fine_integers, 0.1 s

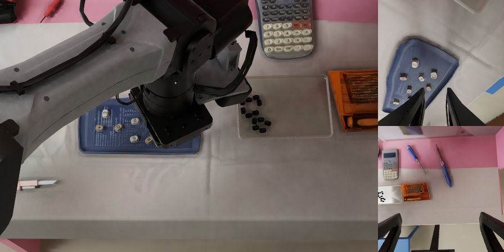R 278 -359 303, 48 1 -87, -1 -100 -2, 98. L 271 51 45, -9 7 -99, -87 -48 4, 29. Camera -6 -1 835, 34 3 -94, 1 -100 -3
27794,-35879,30255,-30306,279,-7827,9820,27127,5086,4451,-26885,15877,1716,2884

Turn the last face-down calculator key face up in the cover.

27792,-35885,30271,-30303,292,-7837,9820,27814,4783,3798,-26036,14363,3701,2964
